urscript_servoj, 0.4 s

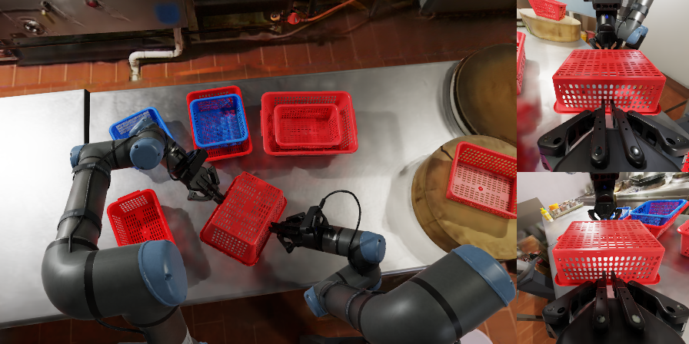R joints -61 -109 -149 38 123 -10, 392 -74 116, 29 79 -54, 85 -47 -23, 12. L joints -81 -119 -93 -107 54 137, 482 88 116, -51 -68 -53, -86 47 22, 12. Camera 161 25 1255, 34 -5 -94, -2 -100 4
servoj([-1.0687, -1.9067, -2.5995, 0.6626, 2.1489, -0.1756]) # right
rq_move(221) # right
servoj([-1.4120, -2.0685, -1.6260, -1.8652, 0.9351, 2.3833]) # left
rq_move(221) # left

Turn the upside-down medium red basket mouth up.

servoj([-1.0924, -1.9402, -2.5295, 0.7589, 2.2697, 0.1745]) # right
servoj([-1.4222, -2.2225, -1.3414, -2.2443, 1.0041, 2.2833]) # left
